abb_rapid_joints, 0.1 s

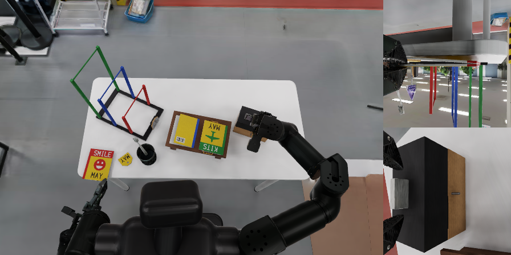R joints -83 -65 97 -94 51 -23 51, 554 -386 156, 47 -17 -86, 32 95 -1, 71. L joints 32 23 16 -71 92 34 -58, 257 363 16, 95 -32 -1, 2 2 100, 3. Camera 35 -48 1315, 37 -1 -93, 2 -100 2
T_ROB_R: MoveAbsJ [-83.4,-65.2,96.9,-93.6,51.5,-22.9,50.6], vmax, fine, tool0;
T_ROB_R: g_MoveTo 71.2;
T_ROB_L: MoveAbsJ [32.5,23.0,16.2,-70.8,91.9,33.7,-57.8], vmax, fine, tool0;
T_ROB_L: g_MoveTo 3.5;

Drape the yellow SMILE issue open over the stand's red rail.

T_ROB_R: MoveAbsJ [-85.9,-68.0,95.4,-97.7,49.2,-24.6,53.7], vmax, fine, tool0;
T_ROB_R: g_MoveTo 71.5;
T_ROB_L: MoveAbsJ [38.5,22.7,19.6,-81.9,88.2,26.9,-53.7], vmax, fine, tool0;
T_ROB_L: g_MoveTo 0.0;
